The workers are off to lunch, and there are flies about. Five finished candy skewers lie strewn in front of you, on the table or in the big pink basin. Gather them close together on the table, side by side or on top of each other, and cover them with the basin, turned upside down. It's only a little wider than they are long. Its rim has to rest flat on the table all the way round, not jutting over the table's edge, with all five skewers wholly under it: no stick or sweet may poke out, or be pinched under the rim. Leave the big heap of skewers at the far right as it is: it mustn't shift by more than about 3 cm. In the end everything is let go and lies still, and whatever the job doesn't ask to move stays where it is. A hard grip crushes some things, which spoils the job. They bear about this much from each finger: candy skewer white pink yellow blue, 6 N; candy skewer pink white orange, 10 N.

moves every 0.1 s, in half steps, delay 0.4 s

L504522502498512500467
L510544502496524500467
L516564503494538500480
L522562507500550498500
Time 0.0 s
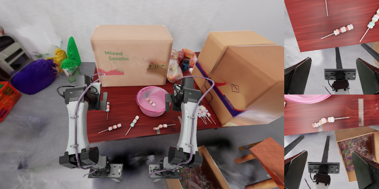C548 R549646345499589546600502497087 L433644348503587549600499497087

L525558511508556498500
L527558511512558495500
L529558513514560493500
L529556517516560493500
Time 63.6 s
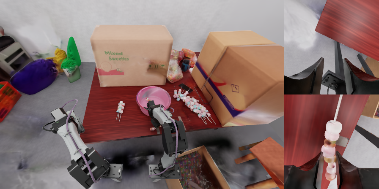C548 R530708348540591511540493409022 L397681324478591535583499555038

R485464511512504505500
R490466510512506505500
R492466510512506505500
R492468510512506505500
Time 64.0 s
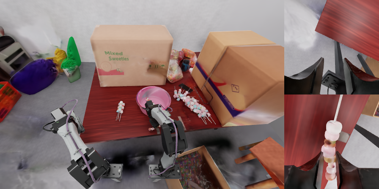C548 R528707348539591511543493410022 L397681324478591535583499555038

R492468510512504505500
R492472510510504506500
R494484506506502504500
R498496502
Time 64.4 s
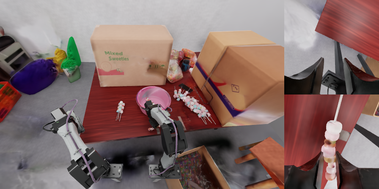C548 R527707348539591512543493410022 L397681324478591535583499555038

hold
hold
hold
R472500493498492500500
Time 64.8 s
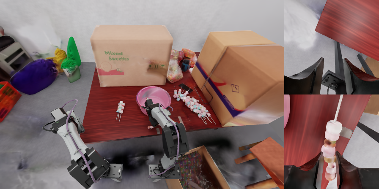C548 R526703349537591516541499409022 L397681324478591535583499555038

R441500489496484502500
R417498484496478504500
R435498487496482504500
R437504489494482502500
R433508489494482500500
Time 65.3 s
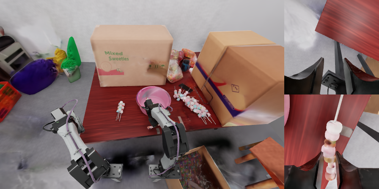C548 R524703348537592516543499410022 L397681324478591535583499555038

R417510490494476500500
R435518491492482500500
R440520497492478500500
R436518505492474498500
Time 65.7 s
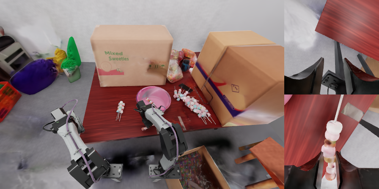C548 R512701347532592521554501416022 L397681324478591535583499555038

R426518510492468498500
R421518520492462498500
R425520526492456498500
R441520525494462498500
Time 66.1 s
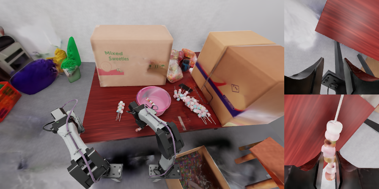C548 R500700346527593525564502423022 L397681324478591535583499555038

R442522535496456496500
R438522549498452496500
R446522549500458498500
R447522557500456498500
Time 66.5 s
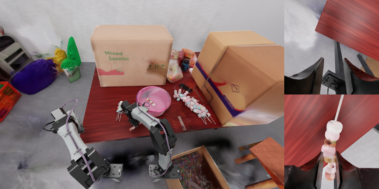C548 R487700349521594528576502435022 L397681324478591535583499555038

R447522565502452498500
R451522560502458498500
R453526564504454498500
R451526570504450496500
